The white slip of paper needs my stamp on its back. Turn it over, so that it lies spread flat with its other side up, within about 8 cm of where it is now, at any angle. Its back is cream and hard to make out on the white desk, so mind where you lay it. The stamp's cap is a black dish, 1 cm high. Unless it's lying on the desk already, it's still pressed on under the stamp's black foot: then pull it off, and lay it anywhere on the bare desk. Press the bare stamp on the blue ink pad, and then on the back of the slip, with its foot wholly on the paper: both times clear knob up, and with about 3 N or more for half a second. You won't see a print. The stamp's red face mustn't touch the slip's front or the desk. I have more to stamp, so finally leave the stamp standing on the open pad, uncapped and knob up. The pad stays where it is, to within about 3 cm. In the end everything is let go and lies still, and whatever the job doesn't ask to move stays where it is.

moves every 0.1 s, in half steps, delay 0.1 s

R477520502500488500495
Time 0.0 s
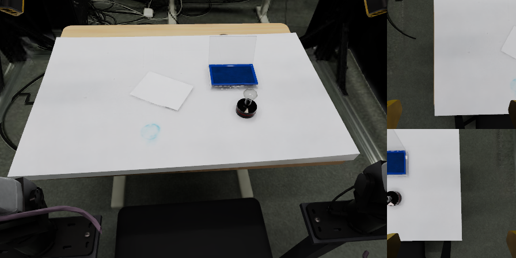C553 R594564367495590543600502508094 L417563354499589546600498508094

R455540503500476500495
R441548502499470498500
R435546497500468500494
R433544496502466499494
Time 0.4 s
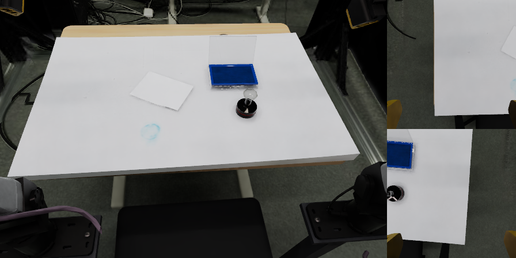C553 R587571368491591540598501520088 L417563354499589546600498508094

R437544495503468501500
R435546495503468501494
R433548496503466501494
R435546495501466502500
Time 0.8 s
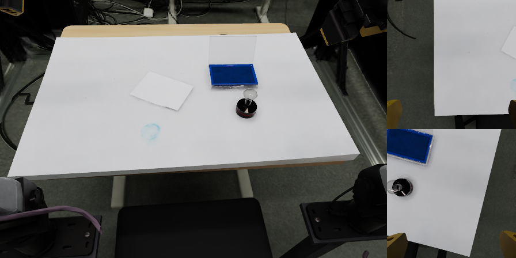C553 R576580369485591538593500536080 L417563354499589546600498508094

R435546495501466502494
R433548496501464502494
R435550495499466503500
R433556496496466501494
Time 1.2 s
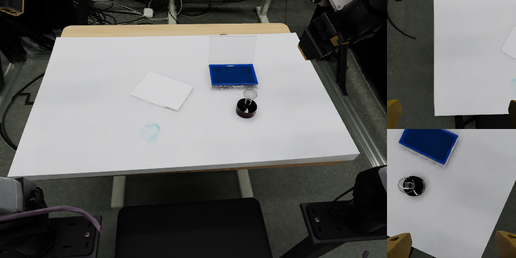C553 R566587369479591536585499553073 L417563354499589546600498508094

R431562497496464501494
R435560495496466501500
R435560495496464501494
R435558495496464501494
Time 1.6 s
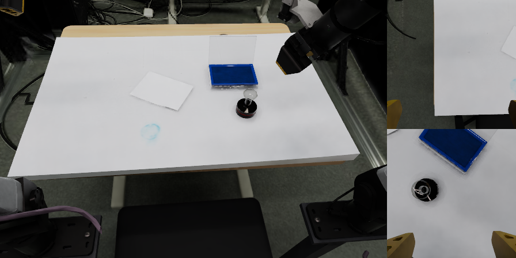C553 R556596369473591531574499567066 L417563354499589546600498508094

R437556495496466501500
R457540492496476501500
R463532492496480501494
R466530493497480503494
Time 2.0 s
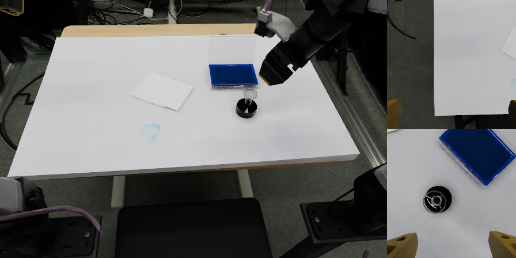C553 R548603370470592526564499577062 L417563354499589546600498508094

R464532494496480501500
R470532492496482501500
R474526492497486503500
R478522493497488503500
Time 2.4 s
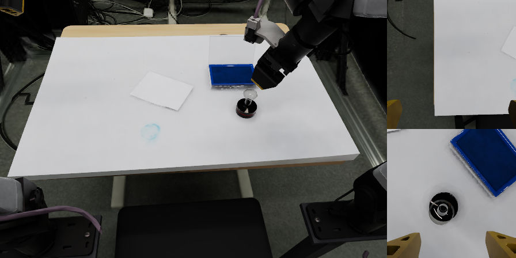C553 R543607370468592523557499582057 L417563354499589546600498508094

R478520493496488501500
R478520491496488501500
R476518493497490503500
R482514496499490503500
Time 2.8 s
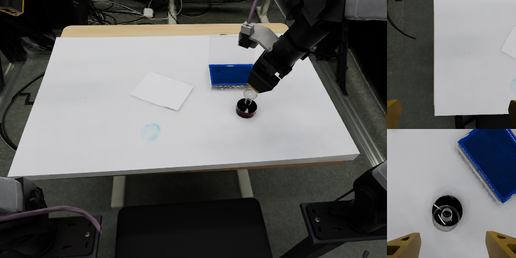C553 R541610370467592521553500585057 L417563354499589546600498508094

R485512495499494503500
R489510493499494503500
R491508493
R493510492
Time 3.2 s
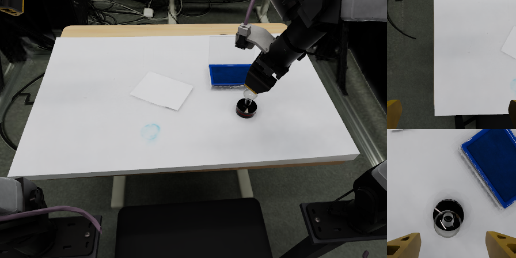C553 R539610370466592521551499586057 L417563354499589546600498508094

R494508494
R493508492
R494508494
R496506495
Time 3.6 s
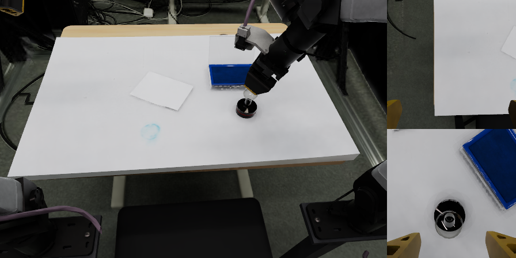C553 R539611369466592520550500586057 L417563354499589546600498508094

R497502499
hold
hold
hold
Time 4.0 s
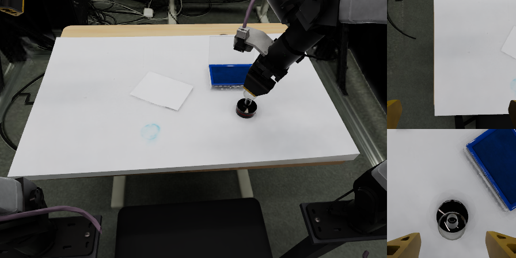C553 R538611369465592519550501587057 L417563354499589546600498508094

R500524500
R502550499
R504572492
R507578489
R506548492
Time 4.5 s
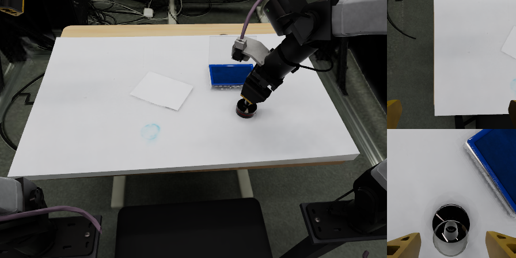C553 R538619369464591520550500587057 L417563354499589546600498508094

R504522494
hold
hold
hold
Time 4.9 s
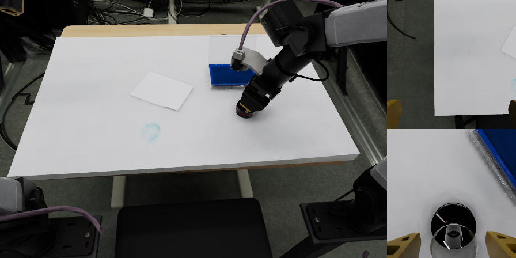C553 R539624368465592519550501587057 L417563354499589546600498508094

R500498500500502500493 L527514505505510496500
R500498500500502500493 L554528509511522494500
L564526507512526492500
L576518505516530490500
L581518508519532489500
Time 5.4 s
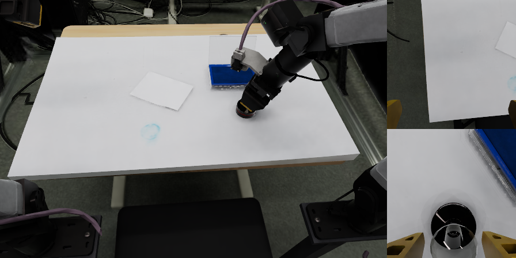C553 R539624368465592519549501587050 L423569356504588547600496499094

L576518505515530488500
R501498502500500500493 L578520505514532487500
R503500501500502500493 L583522507517534488500
L578520505515532488500
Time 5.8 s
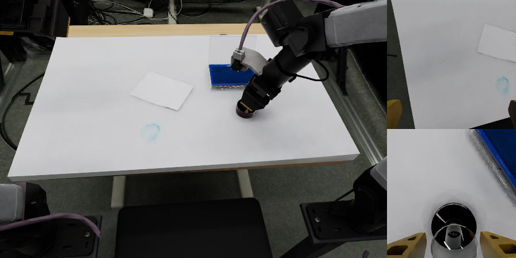C553 R539624368465592519549501587045 L434574358515584552598492484094

R501498502500500500460 L579520502515534488495
R503500501500500500460 L580520506517534488495
R501498502500500500469 L577520501515532488500
R501500502500500500469 L578520500515534488500
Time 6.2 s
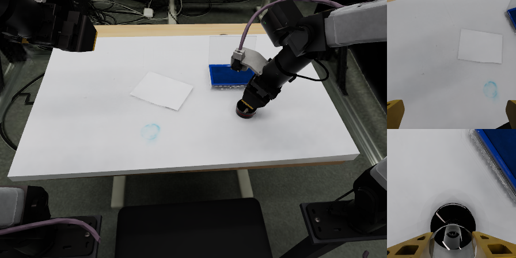C553 R539624368465592519549501587033 L446580360528579554594489468089

R501498502500500500469 L581522501517536488500
L574518500515534488500
R500478500 L578520498513534489500
R500456500 L581520501517536488500
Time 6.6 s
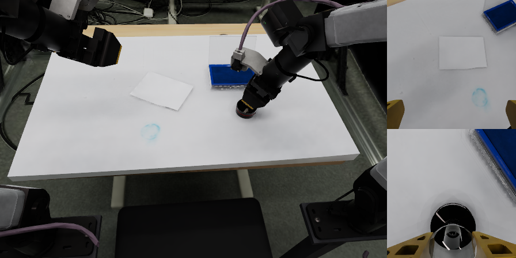C553 R539624368465592518549501587033 L457586362540574555588487453089

R498446505 L576522499513534489500
R485434518510496509490 L575532497509536490495
R479426520513490514490 L581534501511538490495
R478432516512488515490 L576532499511536490500
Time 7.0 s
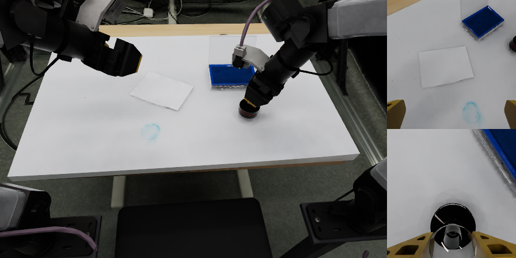C553 R539620367467593515549504587033 L468590364552566554579488439086

R473438514514480521490 L577532496509536490500
R467444516515474524490 L580532498511538490500
R471448514514474523490 L573530498510536492500
R466446518516472526490 L574536493510536492500
